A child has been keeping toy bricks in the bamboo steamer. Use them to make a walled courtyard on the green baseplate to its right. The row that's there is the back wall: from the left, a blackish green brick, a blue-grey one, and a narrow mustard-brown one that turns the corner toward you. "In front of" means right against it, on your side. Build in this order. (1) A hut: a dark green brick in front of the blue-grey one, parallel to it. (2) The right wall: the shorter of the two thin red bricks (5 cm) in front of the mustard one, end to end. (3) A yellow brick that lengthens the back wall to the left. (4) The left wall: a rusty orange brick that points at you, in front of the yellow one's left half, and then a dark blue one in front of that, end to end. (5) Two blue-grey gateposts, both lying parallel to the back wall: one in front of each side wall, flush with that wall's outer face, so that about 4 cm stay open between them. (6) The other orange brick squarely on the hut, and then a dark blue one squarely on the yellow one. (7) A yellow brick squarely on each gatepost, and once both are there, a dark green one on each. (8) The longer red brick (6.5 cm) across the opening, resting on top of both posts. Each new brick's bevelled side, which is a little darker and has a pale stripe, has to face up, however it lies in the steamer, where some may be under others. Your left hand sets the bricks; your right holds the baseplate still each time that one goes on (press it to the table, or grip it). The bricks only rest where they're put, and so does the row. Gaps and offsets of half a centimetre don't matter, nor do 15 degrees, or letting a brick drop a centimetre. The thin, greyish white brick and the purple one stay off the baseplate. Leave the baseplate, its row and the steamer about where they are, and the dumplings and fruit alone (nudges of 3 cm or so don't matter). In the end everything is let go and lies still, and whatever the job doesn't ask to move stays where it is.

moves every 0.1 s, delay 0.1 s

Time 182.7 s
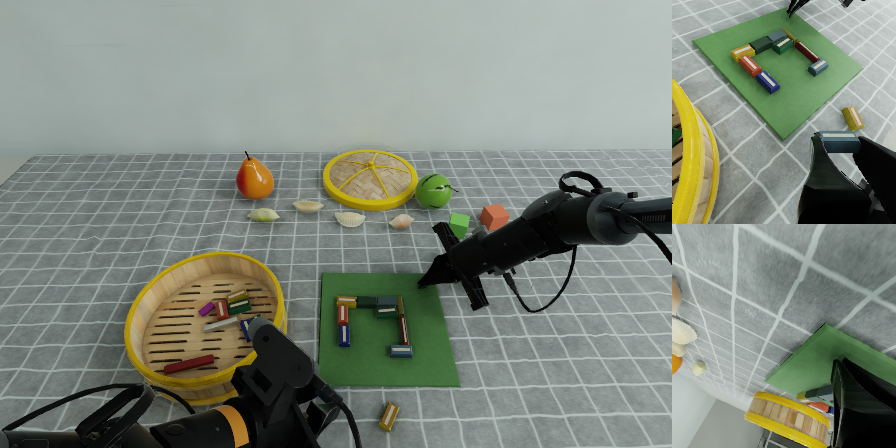C542 R538623350439579509530534411000 L499612299558567546571487430031

L505513500507500503500
L504511500506500503500
L502509501505500503500
L502508501505500503500
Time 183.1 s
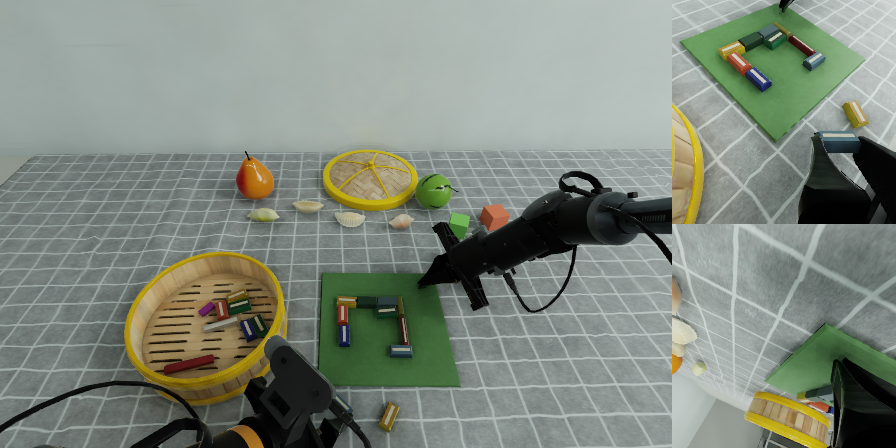C542 R538623350439579509530534411000 L502616298557566549570493429031

L501507501505500502500
L502507501505500502500
L501506502504499502500
L500504502503499501500
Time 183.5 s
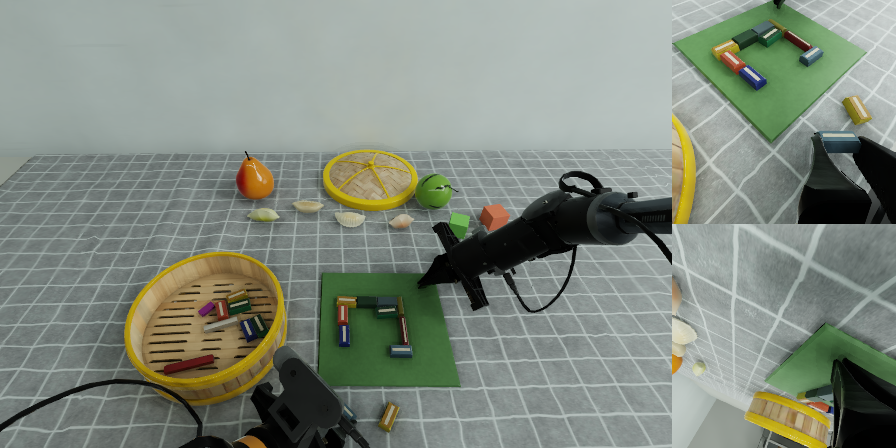C542 R538623350439579509530534411000 L503619297556566550569497427031

L499501503
L499499503
L499499503
L499500503
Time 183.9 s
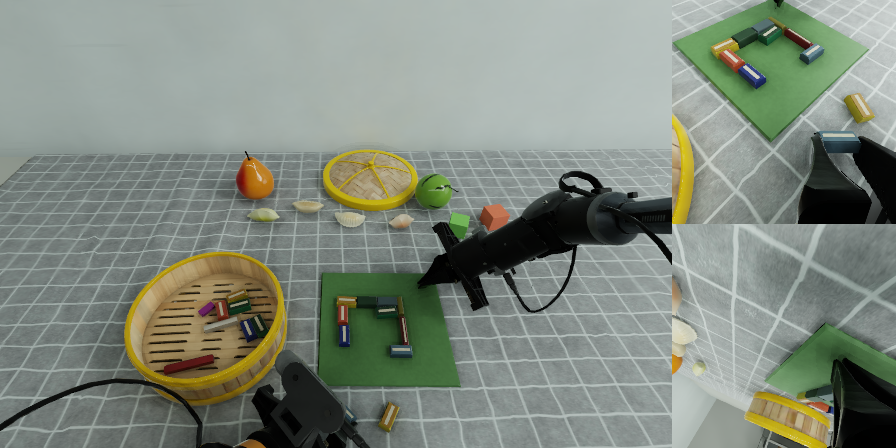C542 R538623350439579509530534411000 L503620297555566551569499428031

L499500503
L499500502
hold
hold
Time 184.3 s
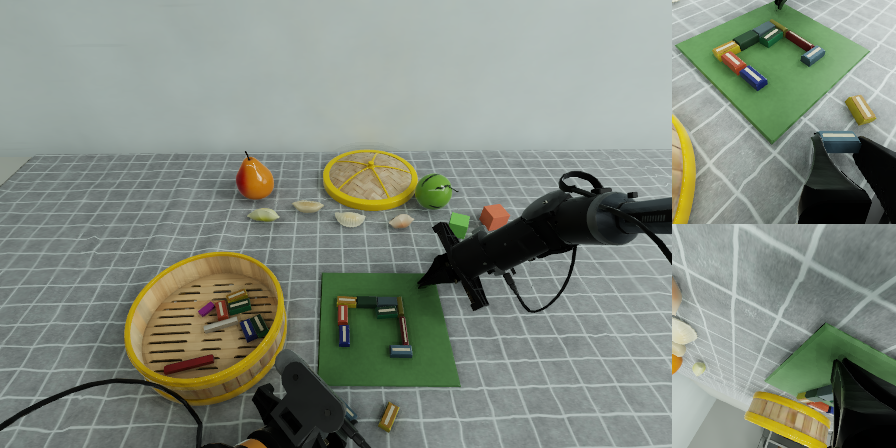C542 R538623350439579509530534411000 L503619298555565552569499428031

hold
hold
L499503500
L498506500500499501500
L499505500
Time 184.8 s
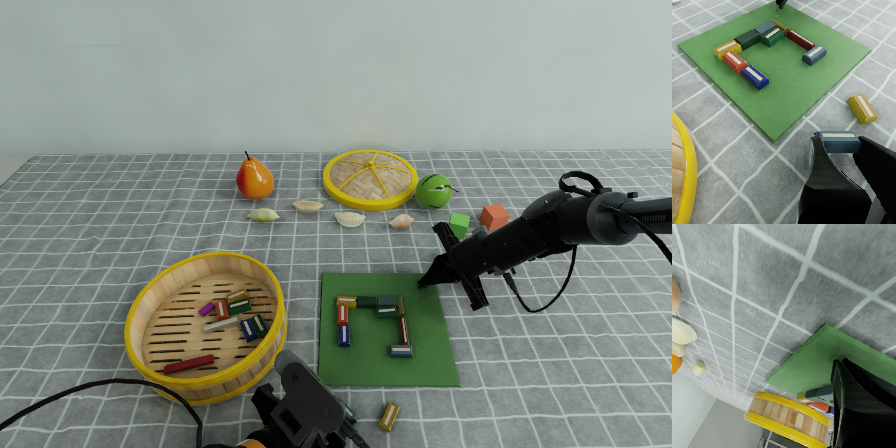C542 R538623350439579509530534411000 L503620298554565553570500428031

L500504499
L500504500
L500503500
L500503500
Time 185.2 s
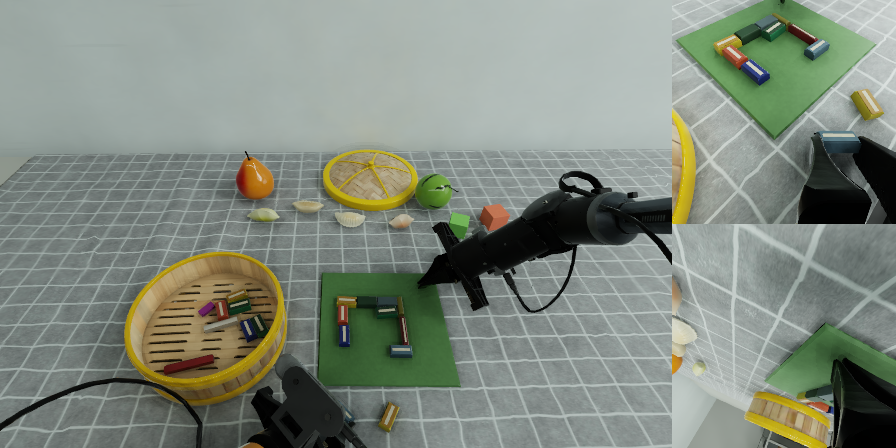C542 R538623350439579509530534411000 L503622298553566553570501429031

hold
hold
hold
hold
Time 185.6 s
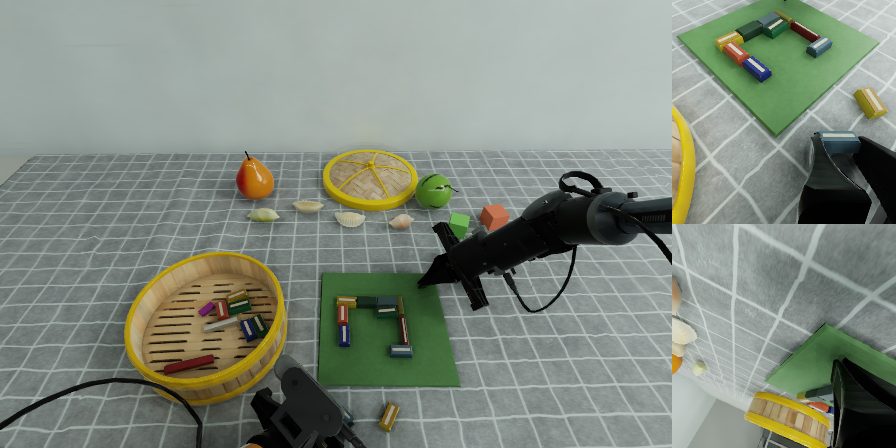C542 R538623350439579509530534411000 L502622298553566553570501429031

hold
hold
hold
hold
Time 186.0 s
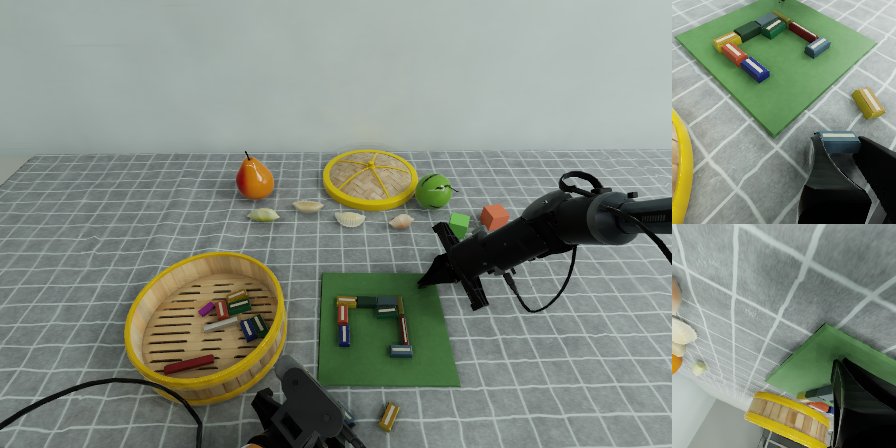C542 R538623350439579509530534411000 L503622298554565553570500429031

L500500500500500500514
L500500500500500500512
L500500500500500500507
hold
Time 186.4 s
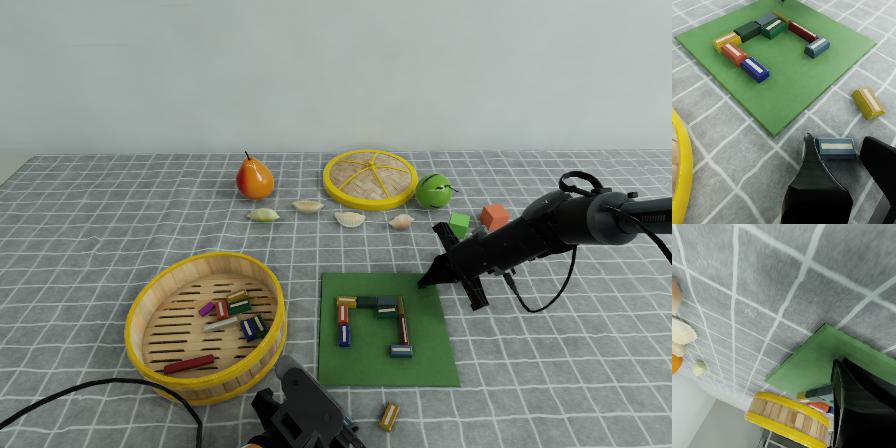C542 R538623350439579509530534411000 L503622298554565553570500429043

hold
R501502499
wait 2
L497492498498500500500
L495484495496500499500
L495484495488500498500
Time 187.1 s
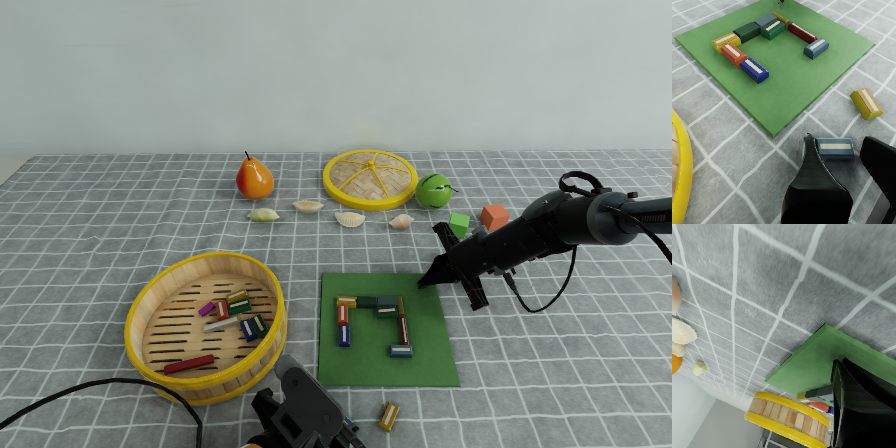C542 R538623350439579509530534411000 L503621297554565552570500428043

L496489496481499497500
L498493496477500500500
L503490496476501501500
L504489497478503506500
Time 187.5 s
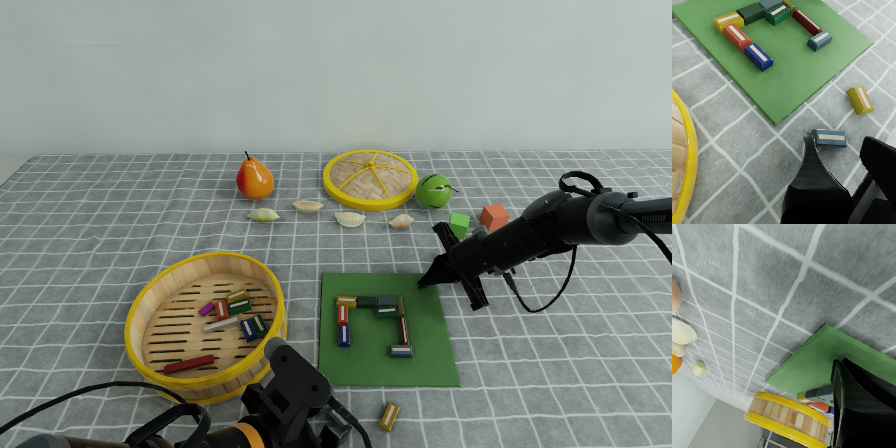C542 R538623350439579509530534411000 L500619296554574540571485431043

L503489497479504510500
L502489498483505515500
L501489499486506519500
L499491500491505522500
